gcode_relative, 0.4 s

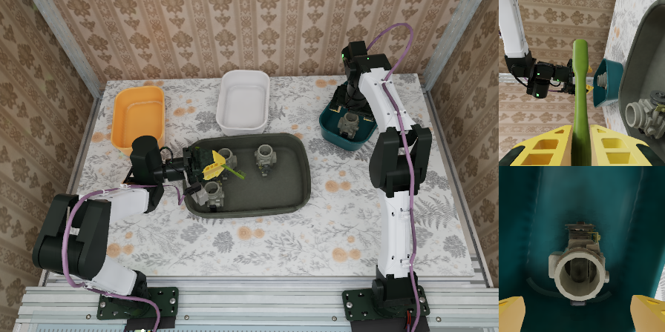R 509 -275 116, 24 -11 -96, -39 -92 1, 71. L 303 92 187, 19 -98 -8, -12 6 -99, 12. Camera -154 -19 956, 50 4 -86, 1 -100 -5

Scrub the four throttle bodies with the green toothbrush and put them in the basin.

T1 G91 G1 X-0.5 Y0.3 Z-0.1 A0.3 B0.1 C0.2 S72.2
T2 G91 G1 X0.0 Y0.0 Z0.0 A0.0 B0.0 C0.0 S0.0
